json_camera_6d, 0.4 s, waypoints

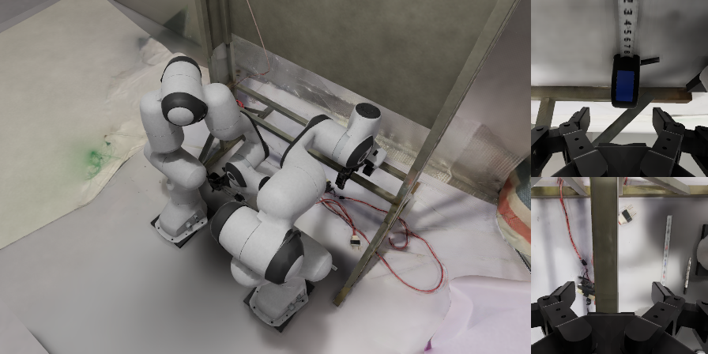R 280 3 1293, 2 55 83, -63 65 -42, 85. L -200 -7 1606, -61 -12 78, -66 63 -42, 70. Camera 1383, 0 -58 -82
{"right": {"position": [0.280, 0.003, 1.293], "rotation": [0.779, 0.515, -0.358, -0.627, 0.653, -0.424], "gripper": 0.085}, "left": {"position": [-0.200, -0.007, 1.606], "rotation": [0.440, 0.770, 0.462, -0.656, 0.627, -0.420], "gripper": 0.070}}

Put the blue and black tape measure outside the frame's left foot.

{"right": {"position": [0.280, 0.003, 1.293], "rotation": [0.779, 0.515, -0.358, -0.627, 0.653, -0.424], "gripper": 0.085}, "left": {"position": [-0.217, 0.006, 1.640], "rotation": [0.450, 0.768, 0.456, -0.630, 0.635, -0.447], "gripper": 0.070}}
